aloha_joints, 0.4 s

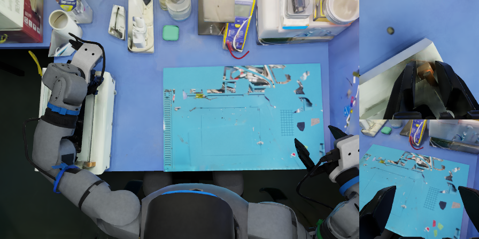R joints 21 -35 -69 -47 22 74 78, 162 -275 195, 76 33 -57, 35 -93 -7, 82. L joints -63 69 -44 12 -17 75 -64, 319 253 115, 23 -15 -96, -54 -84 0, 25. Camera 146 8 847, 8 4 -100, 0 -100 -4
[-1.107, 1.197, -0.759, 0.209, -0.294, 1.317, -1.116, 0.30, 0.368, -0.610, -1.196, -0.825, 0.385, 1.300, 1.368, 1.00]

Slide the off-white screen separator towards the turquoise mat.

[-1.170, 1.164, -0.804, 0.030, -0.307, 1.445, -1.125, 0.00, 0.368, -0.610, -1.196, -0.825, 0.385, 1.300, 1.368, 1.00]
